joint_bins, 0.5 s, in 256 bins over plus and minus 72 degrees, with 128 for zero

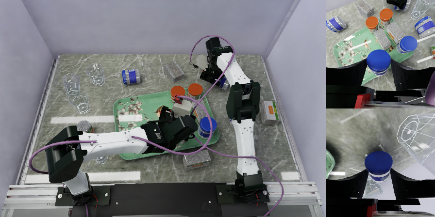R joints 8 145 134 -62 12 -52, 537 -290 45, 30 -16 -94, 81 -48 34, 67. L joints -71 94 68 -19 -42 -30, 238 -50 155, 81 -26 -53, -34 -94 -6, 70. Camera -180 23 962, 51 -2 -86, -2 -100 2

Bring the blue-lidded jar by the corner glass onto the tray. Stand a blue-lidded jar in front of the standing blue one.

128 128 128 128 128 128 78 117 151 108 199 108 150 88
